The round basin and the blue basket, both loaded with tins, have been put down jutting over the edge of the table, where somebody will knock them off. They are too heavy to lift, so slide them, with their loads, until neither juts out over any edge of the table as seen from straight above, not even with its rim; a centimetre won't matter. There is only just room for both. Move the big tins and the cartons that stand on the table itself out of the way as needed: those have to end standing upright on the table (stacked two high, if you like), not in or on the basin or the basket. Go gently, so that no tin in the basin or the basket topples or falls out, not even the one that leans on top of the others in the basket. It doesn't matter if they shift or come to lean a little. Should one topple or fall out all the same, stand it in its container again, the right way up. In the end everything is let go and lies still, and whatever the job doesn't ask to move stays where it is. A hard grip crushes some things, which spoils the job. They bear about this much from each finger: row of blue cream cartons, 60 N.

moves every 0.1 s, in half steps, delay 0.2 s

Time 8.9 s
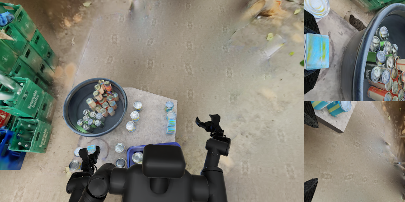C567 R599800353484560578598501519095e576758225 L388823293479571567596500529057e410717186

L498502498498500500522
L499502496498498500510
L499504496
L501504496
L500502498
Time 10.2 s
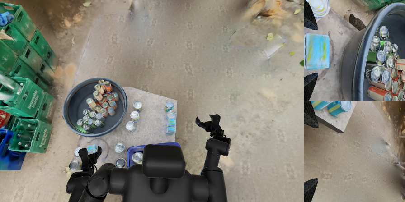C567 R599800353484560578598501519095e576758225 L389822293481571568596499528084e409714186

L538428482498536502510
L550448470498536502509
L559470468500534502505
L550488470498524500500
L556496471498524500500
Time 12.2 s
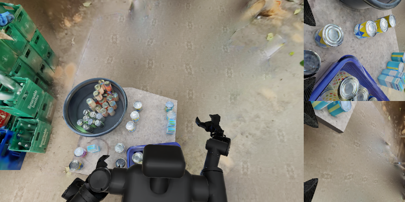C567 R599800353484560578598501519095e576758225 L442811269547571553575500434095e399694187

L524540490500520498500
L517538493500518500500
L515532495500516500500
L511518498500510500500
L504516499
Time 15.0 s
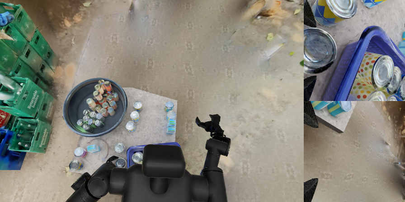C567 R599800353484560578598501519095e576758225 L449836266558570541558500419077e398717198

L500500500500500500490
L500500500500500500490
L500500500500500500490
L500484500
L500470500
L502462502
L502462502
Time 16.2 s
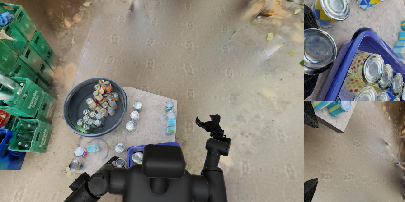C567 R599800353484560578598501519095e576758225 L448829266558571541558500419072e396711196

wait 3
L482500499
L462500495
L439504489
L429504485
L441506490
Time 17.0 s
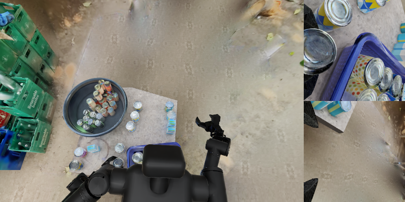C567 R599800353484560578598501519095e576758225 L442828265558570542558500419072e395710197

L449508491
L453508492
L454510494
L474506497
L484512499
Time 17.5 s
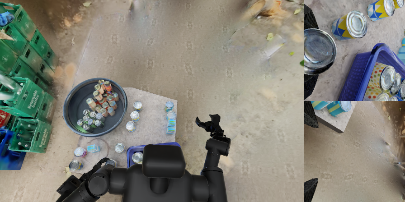C567 R599800353484560578598501519095e576758225 L429830263558570541558500419072e393709199

L486516500
L486520498
L490516498
L494512499
L498512500
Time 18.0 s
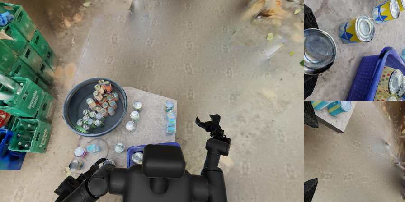C567 R599800353484560578598501519095e576758225 L426833263558571541558500419072e393712200

L500514498
L500514498
L500512500
L500508500500500500523
L500504498500500500523
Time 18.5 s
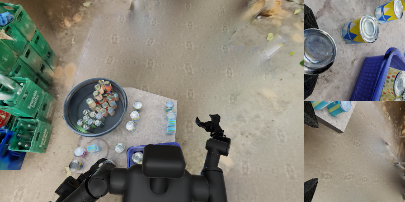C567 R599800353484560578598501519095e576758225 L425836263557571541558500419072e394715201

L501504496498500502519
L499504494498500502509
L497504493
L495506495
L498504498
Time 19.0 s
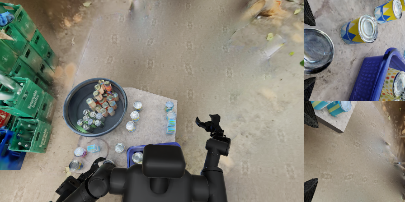C567 R599800353484560578598501519095e576758225 L425835263558570542558500419095e394715201

hold
hold
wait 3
L500478498
L500458500
L508434514
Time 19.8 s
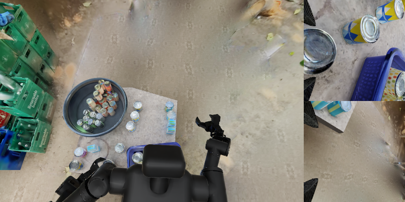C567 R599800353484560578598501519095e576758225 L426834263558571541558500419095e393713201

L516420527
L529444544
L535478553
L540488562
L525492543
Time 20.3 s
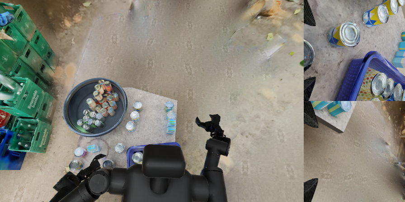C567 R599800353484560578598501519095e576758225 L431822271557571541559499419095e390703200

L525494543e501518506
L531500552e502526513
L541494566
L523496541
L518496534
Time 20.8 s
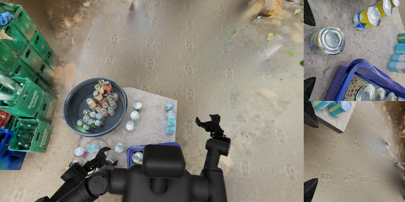C567 R599800353484560578598501519095e576758225 L438821283557571541558499419095e389707204

L520502534
L524498539
L519498532
L511498520
L507504516
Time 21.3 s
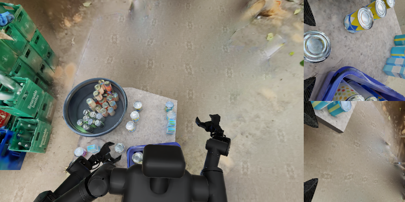C567 R599800353484560578598501519095e576758225 L443822291557571541558500419095e388712208

L504510511
L503512509
L501512508
L501512508
L501510506
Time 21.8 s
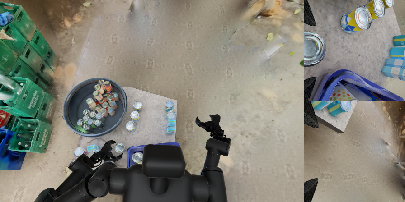C567 R599800353484560578598501519095e576758225 L445823293558571541558500419095e388714210

L501510506
L499508506
L499504504
hold
hold
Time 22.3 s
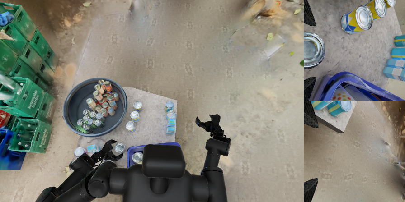C567 R599800353484560578598501519095e576758225 L445825294558571541558500419095e389717211

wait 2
L498518502
L498534500
L500540500
L502540502
L502532502
L502522502
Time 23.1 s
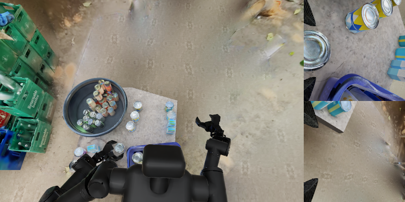C567 R599800353484560578598501519095e576758225 L445833294557571541558500419095e391721212

L502510502500500500466
L500502500500500500466
L500500500500502498471
L500500500500502500484
L500500500500500500490
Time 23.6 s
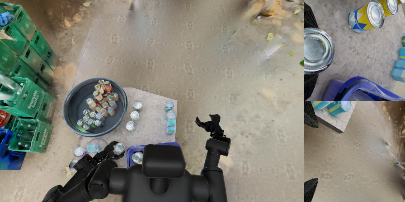C567 R599800353484560578598501519095e576758225 L445836294558571541558500419072e393724213

L500500500500500500490
L500500500500500500490
L500486498
L500470500
L502462502
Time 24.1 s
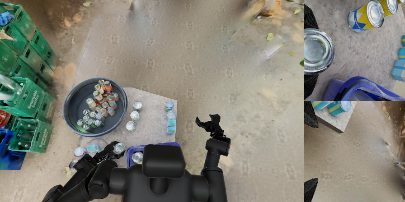C567 R599800353484560578598501519095e576758225 L445836294557571541558500419072e392724213

L503460505
L502476502
L502490502
L501496504
L501496504
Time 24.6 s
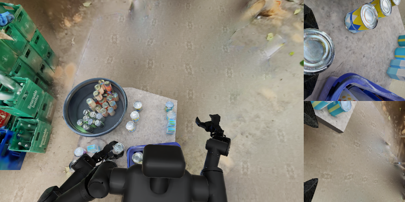C567 R599800353484560578598501519095e576758225 L445830294557571541558500419072e390719212

L501496504
L503494505
L502496502
L502496502
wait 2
L484500497500486500490
L467500494500474500490
L458502486498468500490
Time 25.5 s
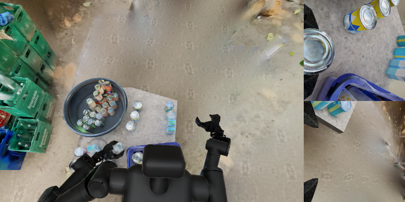C567 R599800353484560578598501519095e576758225 L444829295556571544561501421072e391719210

L453502488498466500490
L455506488500466500490
L459510489500468500490
L473508491498478500490
L482512497500484500490
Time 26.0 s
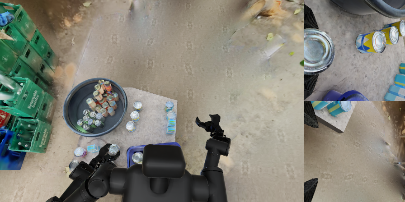C567 R599800353484560578598501519095e576758225 L433830292541571558582500442072e396718201

L486516500500484500490
L490516498500484500490
L492514499500488500490
L496512499500490500490
L498510502500492500490
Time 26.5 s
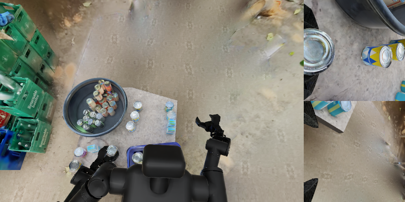C567 R599800353484560578598501519095e576758225 L429833291533571562589500454072e400719197

L500510500
L500512500500496500490
L500512502e517514495
L502506502500498500523
L500502502500498500523
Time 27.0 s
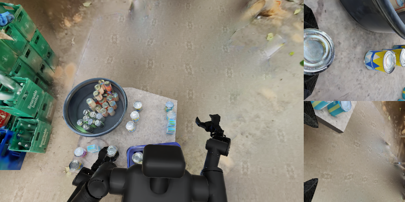C567 R599800353484560578598501519095e576758225 L429836291530571564591500458072e402722196

L498502500500498500519
L498504498500500500509
L498504498
L499504496
L501502496
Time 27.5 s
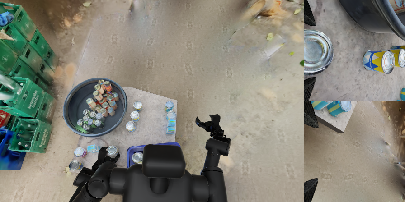C567 R599800353484560578598501519095e576758225 L429836292530570565591500459095e404721195

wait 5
L500480500
L500460500
L503438494490492500500
L509426485478486500500
L529430473474486497500
L542444461472484499500
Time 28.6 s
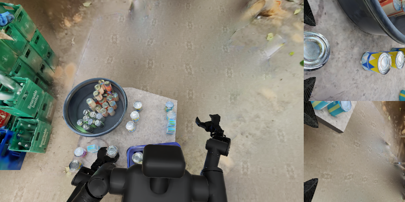C567 R599800353484560578598501519095e576758225 L429826290526576559593496464095e402715192

L549462452472484499460
L552468456474484497460e526504478
L533482473484490497460e523510484
L534478480486490498460
L539480462476484500475
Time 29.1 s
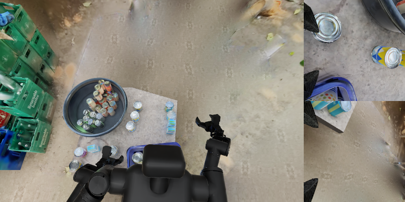C567 R599800353484560578598501519095e576758225 L440817278521588543597487479058e404710188

L534480480484488497485
L531480485488490498494
L535482464478486500500
L534482480484488499500
L525484494490490500500
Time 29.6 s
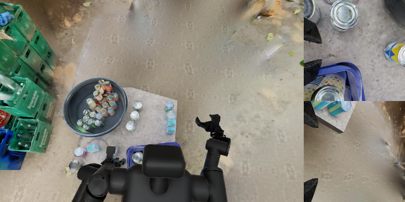C567 R599800353484560578598501519095e576758225 L449814266518595524598483494034e411716185

L526486482488490500500e509520508
L523488486490490498500e488506510
L516494480488494498500
L510496490494498499500
L507498497496498501500e478494508
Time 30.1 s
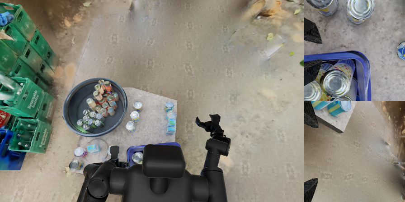C567 R599800353484560578598501519095e576758225 L456810261517597515598482504034e417723186

L510496490494496501500e474492510
L511498486494498499500
L510498490494496499500
L508498491
L509496495496498499500e495498503
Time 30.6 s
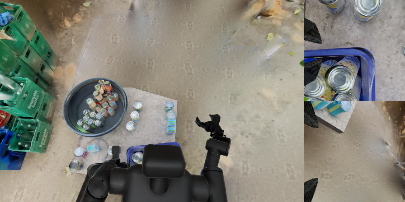C567 R599800353484560578598501519095e576758225 L458810259516598511598483508034e414724188

L509494494496496499500e491500505
L503498496
L503500496
hold
hold
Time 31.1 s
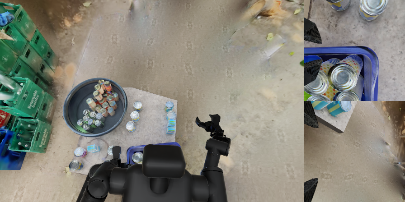C567 R599800353484560578598501519095e576758225 L459809258516598509598483510034e414724188

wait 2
L502520502
L505540505
L509548506
L511546506
L509534504
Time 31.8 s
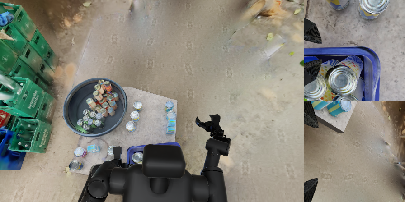C567 R599800353484560578598501519095e576758225 L460816259516598509598483510034e415726189

L508522503e494510513
L504510503498500498473e492506511
L502504500498502500473
L500500502500500500480
L502500502500500500488
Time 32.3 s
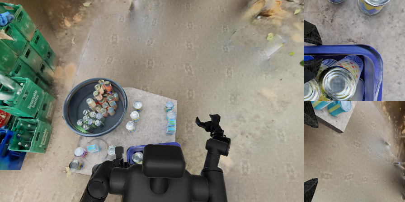C567 R599800353484560578598501519095e576758225 L461821259516598508598483510020e416728191

L502500502500500500487
L502500502500500498487
hold
hold
L499498506
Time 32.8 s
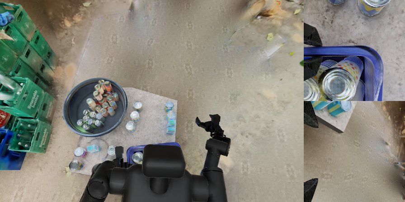C567 R599800353484560578598501519095e576758225 L461821259517598508598483510020e416729191

L494498509502502500490
L490500512
L487500516502504500490
L480500523
L475500528502504502490
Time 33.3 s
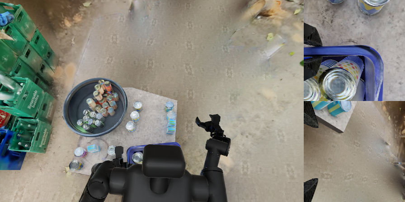C567 R599800353484560578598501519095e576758225 L461821259518598507598481508020e414729192

L470500529501504504490
L466500531503504507490
L464500530503504505490
L464500530503504505490
L464500532503504505490
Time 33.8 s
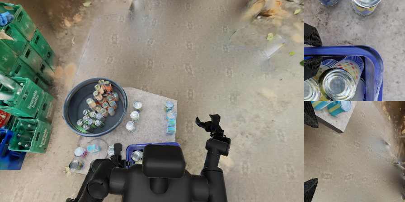C567 R599800353484560578598501519095e576758225 L457821263520598506598480505020e411731197

L464502530503504505490
L462502532503504507490
L462502532503504507490e466494533
L462502532503504507490e464490532
L462502532503504507490
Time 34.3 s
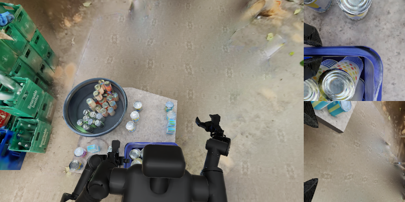C567 R599800353484560578598501519095e576758225 L453821268521598505598479500020e406732203

L464502530503504505490
L462502530503502505490
L460502530503502507490
L460500530503502509490e473490528
L467502525503502507490e476488522
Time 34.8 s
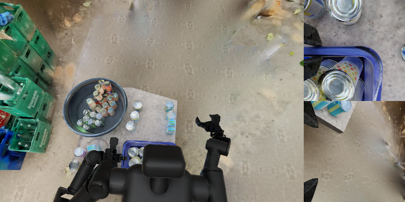C567 R599800353484560578598501519095e576758225 L449821272521598505598479496020e400731209

L472502521503502507490
L476502520
L474502522503500507490
L474502518503500507490
L474502520503500505490e483488513
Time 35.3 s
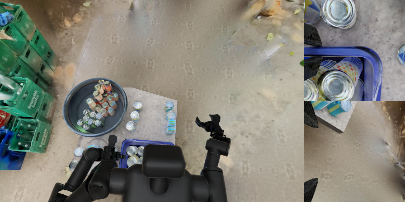C567 R599800353484560578598501519095e576758225 L446821275521598504598479494020e396729213

L472502521503500505490e483488515
L470502521503500507490
L475502516503500507490
L477502514503500507490
L477502514503500507490
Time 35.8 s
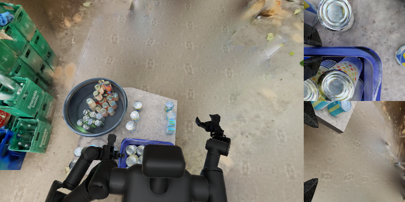C567 R599800353484560578598501519095e576758225 L445821276521598504598479493020e395728214

L477502514503498507490
L479502513503498507490
L479502513503498507490
L479502513503498507490
L479502513503498507490
L479502513503498507490
L479502513503498507490
L479502513503498507490
L479502513503498507490
L479502513503498507490
L479502513503498507490
L489500506503498507514
L500500500503498507514
L498490500501500504512
L499480496500500500505
L488460498
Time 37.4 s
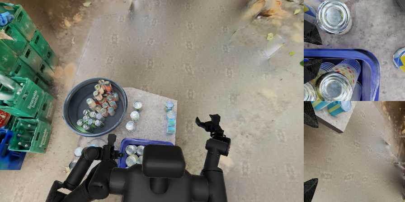C567 R599800353484560578598501519095e576758225 L445820277519598505598482494032e394728214

L487446496
L493444529503494505500
L500446559506486509500
L511468575509484508540
L520490573507486505540
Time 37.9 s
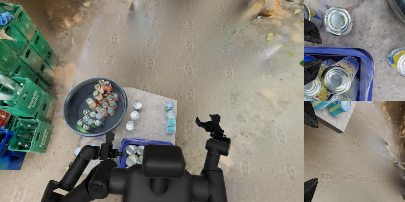C567 R599800353484560578598501519095e576758225 L443807282515599508599485499033e391725217

L520498571505486507540e490516565
L512498545503492505534e488502547
L512498545504494503522
L514500559505488505513
L519498575507484507505
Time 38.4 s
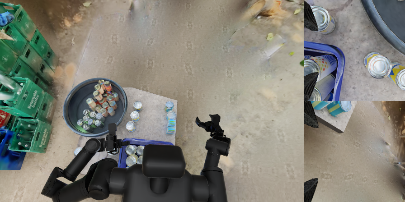C567 R599800353484560578598501519095e576758225 L447806296509599514599489510090e390728229

L516498546504490503500e496504546
L516500548504492503500e493498550
L512502559505490507500
L520502573507486505500
L514500547506490503500
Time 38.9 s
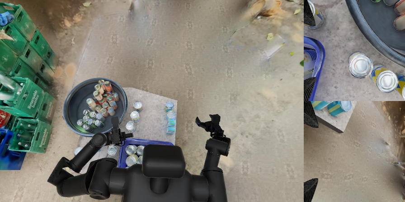C567 R599800353484560578598501519095e576758225 L451807311502598518598494521095e392733240

L514508545504490503500e509508542
L514520557505486507500e517514552
L513520563507488507500
L519530554505488505500
L513540551505486507500
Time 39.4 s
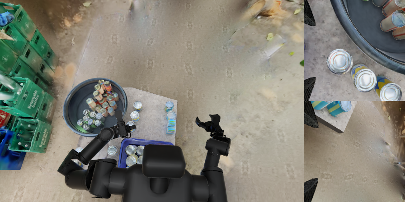C567 R599800353484560578598501519095e576758225 L454810325496597523595497531095e399740250

L512536535501488504500e525516529
L508532524502490502500e514506523
L502532521503492505500
L504532513502494502500
L505524509502496502500
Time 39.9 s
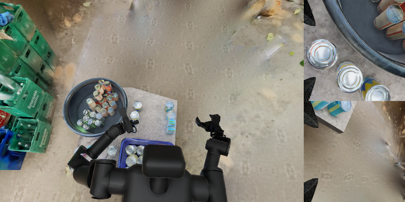C567 R599800353484560578598501519095e576758225 L456818334489596526591499541095e406745256

L499520508
L501516504
L499514504
L501512504e496494511
L501512504e494492513
